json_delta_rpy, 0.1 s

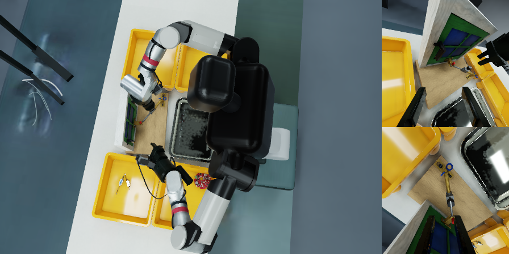R 406 -73 173, 1 -4 -100, -75 66 -3, 30. L 346 163 185, 63 -56 -54, -31 -82 49, 63. Camera 127 276 1457, 3 -20 -98, -99 -14 0

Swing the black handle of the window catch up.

{"right": {"grip": 0.47}, "left": {"position": {"x": 4.3, "y": -6.8, "z": -0.9}, "rotation": {"roll": 0.5, "pitch": -2.5, "yaw": -0.5}}}
